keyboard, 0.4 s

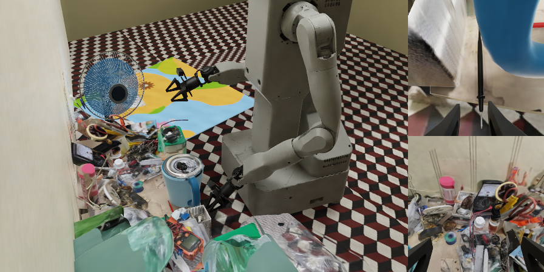R -161 1035 1866, -88 36 -31, -33 -2 94, 89. L 27 1425 1491, -69 60 -41, -42 12 90, 27. Camera 1471, 0 56 83, 100 0 0

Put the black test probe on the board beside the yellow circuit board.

R> x1 L> a6 f9 s1
